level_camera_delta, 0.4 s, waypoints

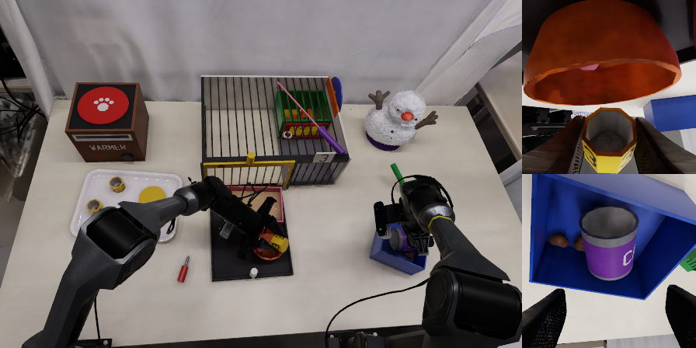R 459 743 284, 44 90 3, 1 -4 100, 74. L 122 802 255, 76 58 -30, 45 -13 88, 33. Camera 867, 9 87 48, 99 -10 0

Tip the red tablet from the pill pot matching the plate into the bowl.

R501500499500499499501 L499499498495503499495
